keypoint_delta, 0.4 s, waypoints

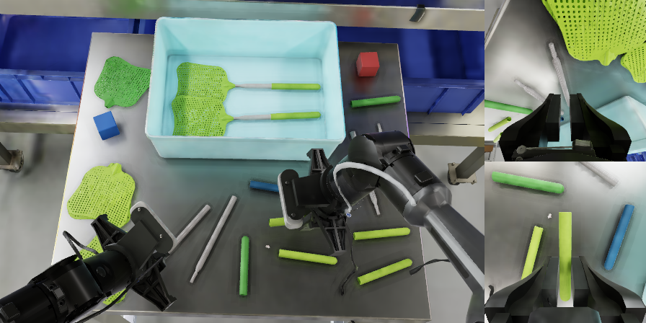R 125 779 255, -28 96 -3, -14 -1 99, 12. L -106 791 203, 30 86 42, -66 -13 74, 10. Camera 842, 3 91 41, 100 -3 0

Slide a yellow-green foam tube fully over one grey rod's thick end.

R500500500499500506501500494 L519490526456529455476524444
